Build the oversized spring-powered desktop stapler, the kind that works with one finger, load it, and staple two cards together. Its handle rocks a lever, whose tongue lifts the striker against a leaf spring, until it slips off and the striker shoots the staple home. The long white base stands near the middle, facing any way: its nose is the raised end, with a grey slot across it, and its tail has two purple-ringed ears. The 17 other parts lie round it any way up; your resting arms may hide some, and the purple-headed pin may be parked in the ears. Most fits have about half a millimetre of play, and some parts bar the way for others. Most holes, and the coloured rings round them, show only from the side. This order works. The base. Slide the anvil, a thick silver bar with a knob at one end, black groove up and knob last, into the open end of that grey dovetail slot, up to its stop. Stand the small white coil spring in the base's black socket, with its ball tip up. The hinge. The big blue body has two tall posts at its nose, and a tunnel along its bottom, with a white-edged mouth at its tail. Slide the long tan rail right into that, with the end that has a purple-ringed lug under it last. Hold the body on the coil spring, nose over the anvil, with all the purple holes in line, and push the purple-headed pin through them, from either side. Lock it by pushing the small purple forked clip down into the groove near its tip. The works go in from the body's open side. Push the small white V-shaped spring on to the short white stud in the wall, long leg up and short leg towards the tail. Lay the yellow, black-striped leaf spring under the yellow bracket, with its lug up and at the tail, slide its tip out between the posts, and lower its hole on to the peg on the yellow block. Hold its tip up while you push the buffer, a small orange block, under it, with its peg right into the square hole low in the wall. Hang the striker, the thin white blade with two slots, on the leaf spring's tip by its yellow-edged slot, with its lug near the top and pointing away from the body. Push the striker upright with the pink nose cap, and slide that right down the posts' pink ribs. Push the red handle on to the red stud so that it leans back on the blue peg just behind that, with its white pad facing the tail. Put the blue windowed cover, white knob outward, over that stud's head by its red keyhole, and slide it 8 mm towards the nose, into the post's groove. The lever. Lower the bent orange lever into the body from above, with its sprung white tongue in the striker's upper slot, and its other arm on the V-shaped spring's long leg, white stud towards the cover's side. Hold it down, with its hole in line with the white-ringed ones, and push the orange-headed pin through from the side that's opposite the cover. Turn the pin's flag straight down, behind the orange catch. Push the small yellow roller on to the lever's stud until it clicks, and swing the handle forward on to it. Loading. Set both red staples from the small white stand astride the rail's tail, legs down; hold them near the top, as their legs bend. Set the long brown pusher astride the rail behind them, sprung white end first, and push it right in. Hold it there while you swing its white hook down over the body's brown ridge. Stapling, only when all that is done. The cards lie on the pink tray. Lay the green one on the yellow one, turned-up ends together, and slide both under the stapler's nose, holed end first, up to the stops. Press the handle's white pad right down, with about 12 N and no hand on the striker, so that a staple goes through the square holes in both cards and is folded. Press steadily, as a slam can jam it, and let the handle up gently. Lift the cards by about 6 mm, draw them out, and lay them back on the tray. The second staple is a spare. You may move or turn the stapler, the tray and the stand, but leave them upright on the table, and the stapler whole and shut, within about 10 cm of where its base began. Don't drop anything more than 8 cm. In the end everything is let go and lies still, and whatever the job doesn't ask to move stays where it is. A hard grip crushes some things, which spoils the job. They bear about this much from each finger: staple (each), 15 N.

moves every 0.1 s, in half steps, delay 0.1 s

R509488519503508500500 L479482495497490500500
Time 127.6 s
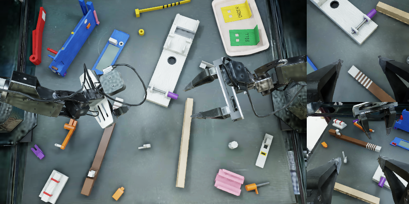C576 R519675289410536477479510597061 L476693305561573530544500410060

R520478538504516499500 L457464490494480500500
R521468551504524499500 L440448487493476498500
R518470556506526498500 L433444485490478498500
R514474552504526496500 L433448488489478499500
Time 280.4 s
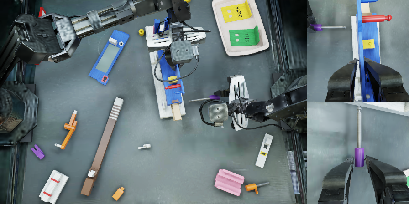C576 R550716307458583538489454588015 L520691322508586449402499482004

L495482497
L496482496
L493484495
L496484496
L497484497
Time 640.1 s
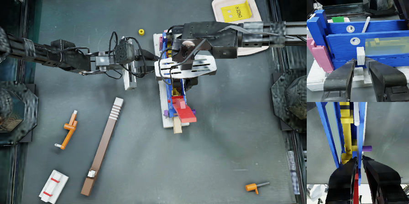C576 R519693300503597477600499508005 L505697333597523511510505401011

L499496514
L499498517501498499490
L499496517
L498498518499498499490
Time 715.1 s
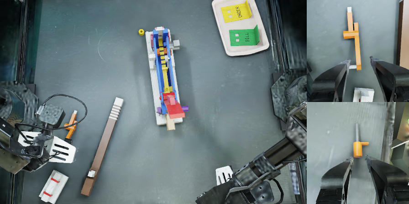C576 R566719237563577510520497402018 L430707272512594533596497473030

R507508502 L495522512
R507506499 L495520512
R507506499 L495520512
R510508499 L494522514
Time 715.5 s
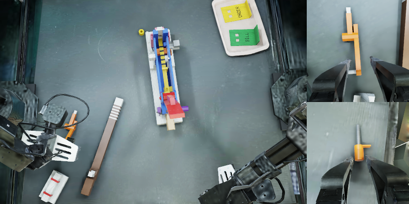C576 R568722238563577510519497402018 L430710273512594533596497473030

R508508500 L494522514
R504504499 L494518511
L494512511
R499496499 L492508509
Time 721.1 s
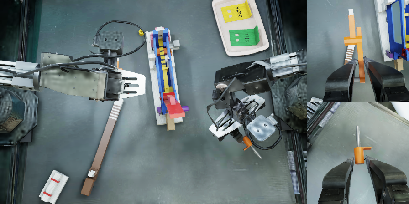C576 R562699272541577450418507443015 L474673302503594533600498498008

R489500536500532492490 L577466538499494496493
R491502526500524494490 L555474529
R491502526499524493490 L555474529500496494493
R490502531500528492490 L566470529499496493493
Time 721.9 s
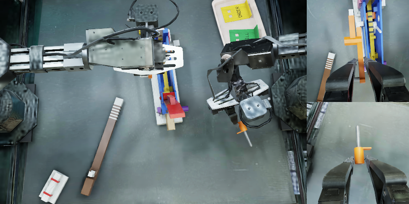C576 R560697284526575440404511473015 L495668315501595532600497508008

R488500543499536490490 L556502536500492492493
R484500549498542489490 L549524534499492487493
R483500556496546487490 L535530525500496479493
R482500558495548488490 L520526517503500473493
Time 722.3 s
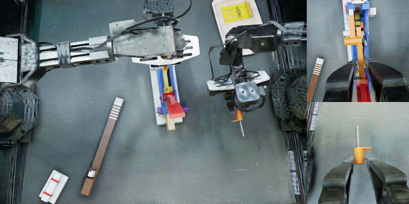C576 R558697291515574435401515494015 L503674321502595532599493513008

R482500558495548488490 L510508505503502479492
R481500557495548488490 L507490493501504486492
R481500557495548488490 L506482492500504492492
R480500558492548488490 L503478492499502493493
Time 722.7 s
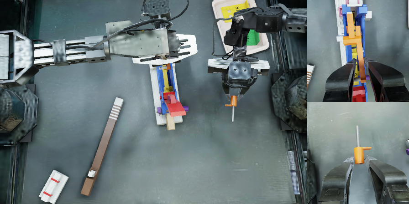C576 R556696301501573431404521521015 L503678323508594533598487513008

R481502557492548488490 L505478493500502494493
R480502558492548488490 L503478492500502494493
R477504558491548490490 L503484495
R475504559491548490490 L503484495
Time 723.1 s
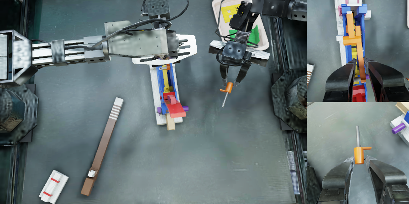C576 R554695309486571431414526545015 L503677322509594533598486513008

R475504559489548488490 L503488497
R474502561488548489490 L501492499
R471502561489546491490 L501492499
R470502562489546491490 L501492499
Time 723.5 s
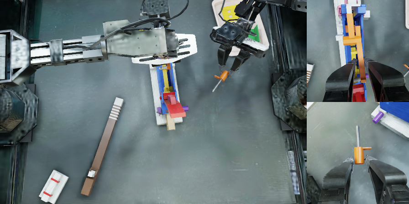C576 R551694317471569433431533564015 L503676322510594533598485513008

R470502559488546492490
R470502559489548494490
R470502559489548494490
R470502559488548492490
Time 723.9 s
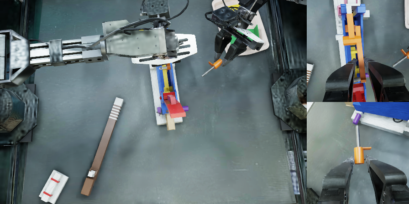C576 R547693324457567439452540578015 L503676322510594533598485513008

R470504554486546494490
R466504552485546495490
R463504546485546495490
R462504542485546495490
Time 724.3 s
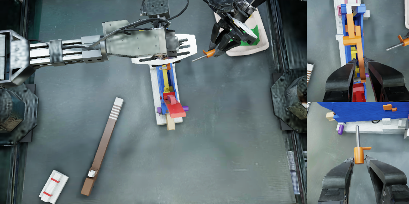C576 R541692331444565448474546585015 L503676322510594533598485512008

R463506530488542495490
R466508519489534497490
R478508511492524497490
R479504503494512500490
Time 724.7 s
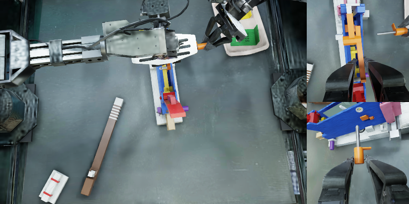C576 R536693334436563457493551586015 L504676322510594533598485512008

R480504502496506498490
R477504502
R477504502
R476504506
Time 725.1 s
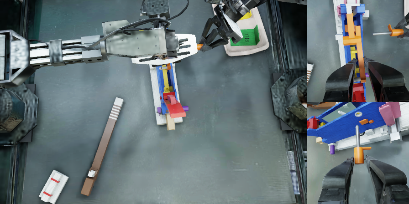C576 R533692333435563457495552585015 L504676322510594533598485512008

R477506507
R483508507
R487506509
R490506509
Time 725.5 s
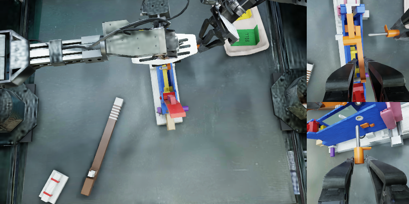C576 R532693332435563457495552585015 L504675322510594533598485512008

R491504508
R492504509
R491504511
R495504507
R497502505
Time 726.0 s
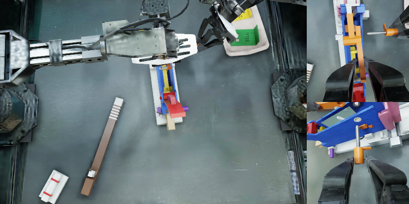C576 R531693333435563457495553585015 L504675322510594533598485512008

hold
hold
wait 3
L503500500500504497493
L504498496500508494493
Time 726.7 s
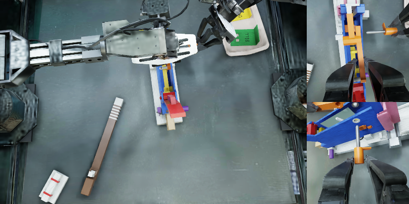C576 R530693333435563457495553585015 L504675322511594533598484512008

L503502497495508494493
L503510497490506498493
L499514501491504502493
L495512507
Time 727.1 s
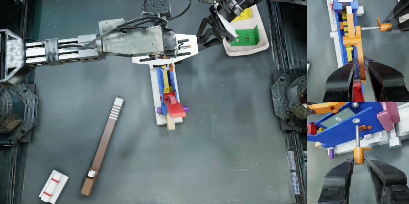C576 R530693333435563457495553585015 L505675321516594529598481509008

L495510510
L497510505
L497510508
L497510508
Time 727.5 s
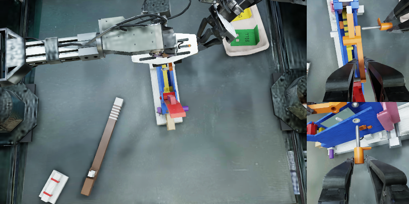C576 R530693333435563457495553585015 L505675321516594529598481509008

L497510508
L498508504
L497510500
L499508499
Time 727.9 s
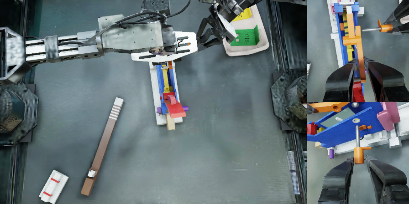C576 R530693333435563457496553585015 L505675322516594529598481509008

L500506500
L499504499
L499504499
L501504499
L500506500
L500504500
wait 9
L501502501495500497493
L501508504488502495493
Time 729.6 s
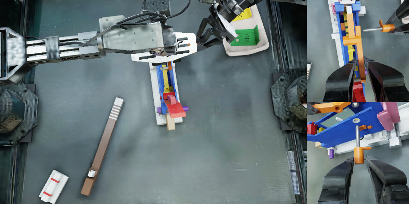C576 R530693333435563457495553585015 L505676321515595528598481509008

L500510506483502493493
L497508511482500492493
L495500510489500494493
L497492505493500495493
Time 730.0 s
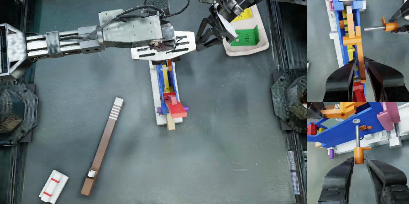C576 R530693333435563457495553585015 L505680322518597519598480510008

L499486501
L497486500
L499486499
L497486500
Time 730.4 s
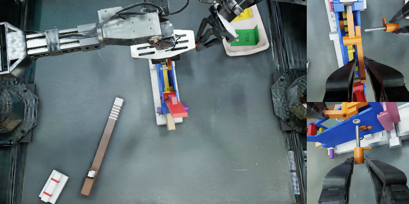C576 R530693333435563457495553585015 L505680322518597518598480509008

L497486500
L496488501
L497494503
L500496503
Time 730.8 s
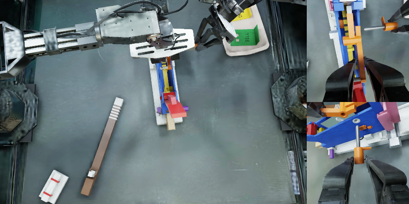C576 R530693333435563457495553585015 L505678322519597518597479510008

hold
hold
L500502503500500497493
L500506500
L499506501
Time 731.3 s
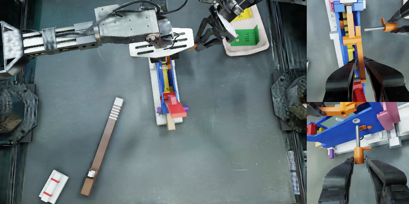C576 R530693333435563457495553585015 L505678323520596518597478510008

L499506501
L497504500
L497502500
L497502500
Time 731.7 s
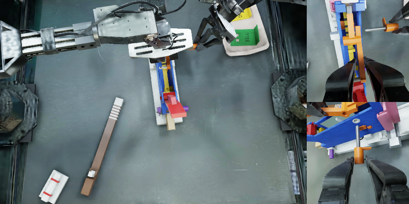C576 R530693333435563457496553585015 L504679323520596518597478509008

hold
L500506497
L501512499500498503493
L504514499499498511493
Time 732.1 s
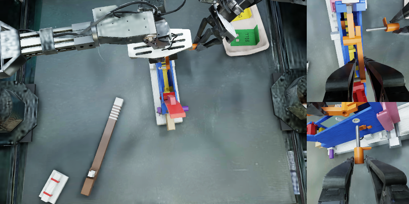C576 R530693333435563457496553585015 L504679323520596518597478509008

L507516499499498520493
L509518498498500515493
L507518496500500508493
L507516496
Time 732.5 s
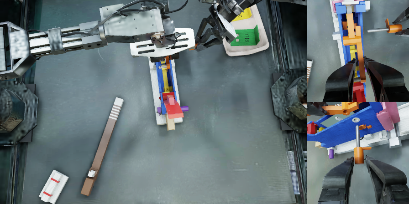C576 R530693333435563457496553585015 L504679323514598517598484511008

L507516496
L509518495
L509516495
L505514493
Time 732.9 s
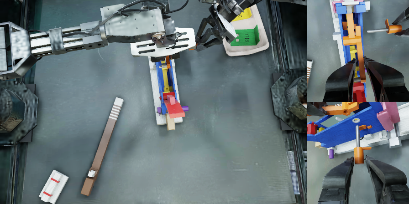C576 R530693333435563457496553585015 L504679323513597518598485511008

L502514496
L503510495
L502508493
L502504493
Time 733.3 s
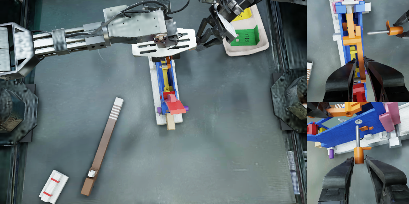C576 R530693333435563457496553585015 L504680324512598519598486510008

L502504493
L502504493
L502504496
L502500496
L500502494
L499494501
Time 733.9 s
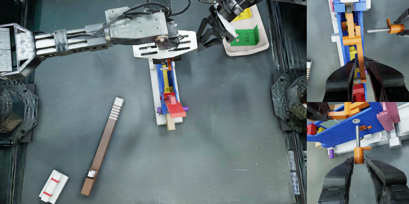C576 R530693333435563457495553585015 L505681323512598517598486510008

L497496503
L497496503
L497496503
L497494503
L497496500
L499496501
L501498501498500507493
L506500500498498513493
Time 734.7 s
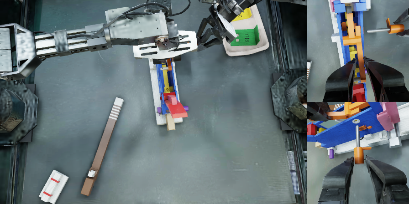C576 R530693333435563457495553585015 L505681323511598517599487511008

L507508502497498511493
L508514503498500507493
L507518505
L504524504
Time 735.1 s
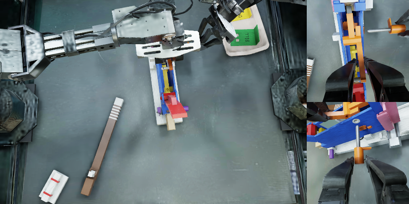C576 R530693333435563457495553585015 L505681323506598517599492511008

L502520506
L501518504
L501518504
L501518504
L500516506
L500516506
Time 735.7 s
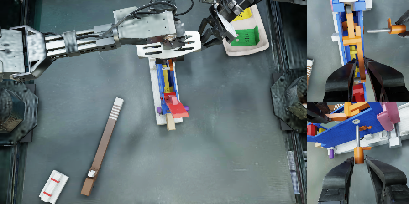C576 R530693333435563457495553585015 L506682323506598517599492511008

L500514506
L500510503
L501504501
L500502503
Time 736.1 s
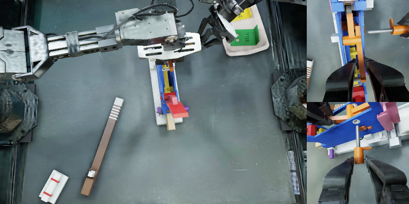C576 R530693333435563457495553585015 L506683323505599516599493511008

hold
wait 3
R494502500497498505490 L500500506
R490502498494498508490 L499500511499498501493
R490504501495500507490 L499500514
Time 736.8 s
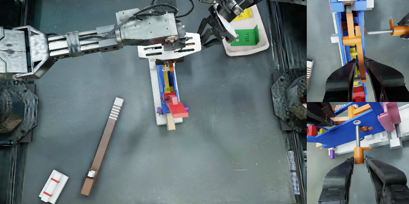C576 R530693333434561456494554584015 L506684323505599516599493511008

R496504504 L500498518
R498502504 L501494513
R500502503 L501492510
R501502504 L499492511
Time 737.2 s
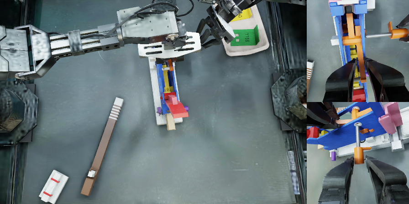C576 R529693333433559455493555583015 L505685324504599515599494511008

R501502504 L499494511
L502490511
L499490511
L501492510
L501492510
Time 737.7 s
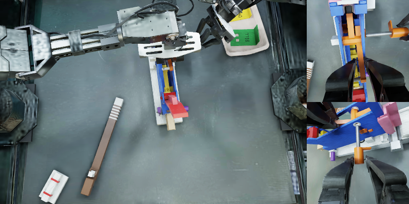C576 R529693333433559455493555583015 L505685324504599515599494511008

L501494510
L500494508
L500494508
L500494508
L500494508
L500496508
L500498508
L500496508
L500496506
L500498506
L500498508
L500498506
L500498506
L498496504
L500498506
L500498506
L500498506
L498500504
hold
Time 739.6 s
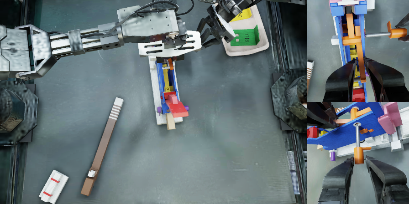C576 R529693333433559455493555583015 L506684324504599515599494511008

hold
L500498497503500500493
L499496493506502500493
L499496496
L496494496
L498500480
L500502482496504501493
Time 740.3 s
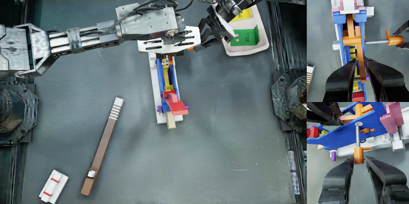C576 R529693333433559455493555583015 L505683328505598519599493512008

L498502483
L498504486494502502493
L498500486
L499502484
L498504483
L499504484
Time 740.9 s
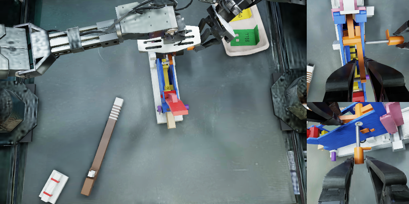C576 R529693333433559455493555583015 L505683328505598518599493512008

L499500484
L498504486
L499504484
L501502486
L501502486
L502502487
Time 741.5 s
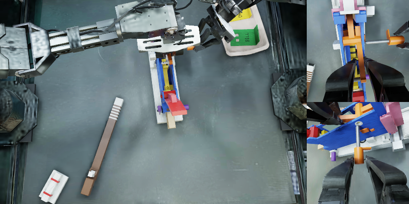C576 R529693333433559455493555583015 L505683328504598517599493512008

L501504489
L502504487
L502502490
L501502489
L502502490
L503502489
L500500492
L500502492
L502502493
L500502494
L500502494
L500504494
L500502494
L500502494
L500500494
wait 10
R499500501499498499490 L503502497
R494498502 L505502493
R494496502 L503502495
R496496504 L503502497
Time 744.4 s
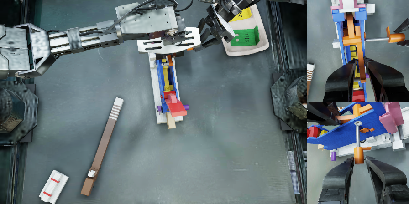C576 R529693333434559455493555583015 L505683326504599517599494511008

hold
L501504501
hold
hold
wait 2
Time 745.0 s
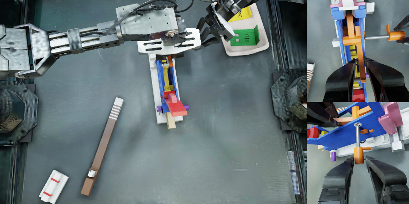C576 R529693334434560455493555583015 L505683326504599517599494511008

hold
L500502503
R497500500499500499490 L500504506
R494500500 L501504504
R492500500 L500504506
R493500498 L500502506
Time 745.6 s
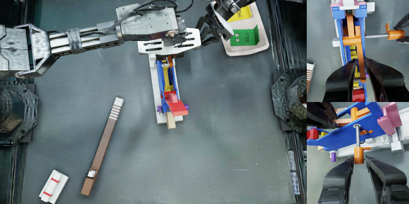C576 R528693334434560454494556583015 L505683326504599516599494511008

R492500497 L500500506
R493500498 L498502507
R496500498 L498502507
L498502507
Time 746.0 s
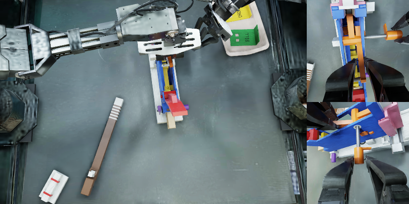C576 R527693334434560454493556583015 L505683326504599516599494511008

L498500507
L498502504
hold
L498504504
L498500504
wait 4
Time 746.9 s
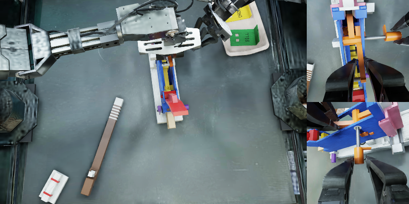C576 R527693334434560454493556583015 L505684326504599516599494512008

hold
R497498500503500503490
R497498500507500505490
R494498500512500505490
R494498500515500505490
R497498500517500504490
R496496498514500504490
